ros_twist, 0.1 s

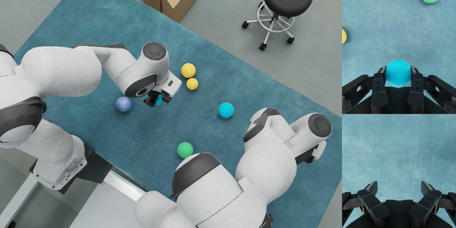R 444 -440 127, 0 -1 -100, -100 0 0, 85. L 356 48 123, -10 -4 -99, -99 -1 10, 41. Camera 60 -202 1264, 23 14 -96, 54 -84 0

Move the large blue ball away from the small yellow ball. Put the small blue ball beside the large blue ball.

right_twist: {linear: {x: -0.015, y: -0.078, z: 0.000}, angular: {x: 0.00, y: 0.00, z: 0.00}}
right_gripper: {position: 0.085}
left_twist: {linear: {x: 0.047, y: -0.141, z: 0.000}, angular: {x: 0.02, y: -0.05, z: 0.00}}
left_gripper: {position: 0.020}
